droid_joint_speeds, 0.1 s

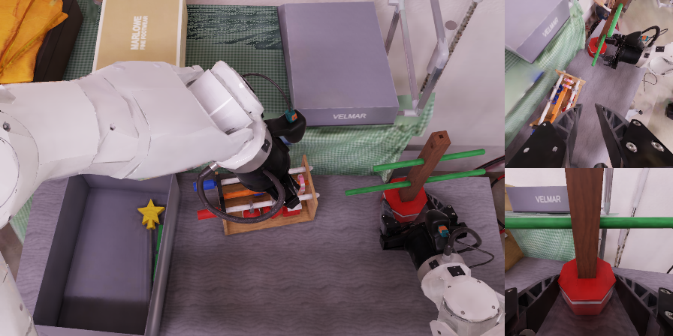R joints -98 -18 49 -112 59 -14 -26, 422 -270 -67, 91 16 -38, 18 -98 0, 72. L joints -51 -81 56 -106 -138 29 -15, 370 -44 101, 4 -40 -92, -83 -52 19, 28. Camera 24 3 876, 44 0 -90, 1 -100 0

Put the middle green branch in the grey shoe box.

[0.00, 0.00, 0.00, 0.00, 0.00, 0.00, 0.00, 0.65, 0.15, -0.31, -0.19, 0.43, 0.15, 0.12, -0.16, 0.68]
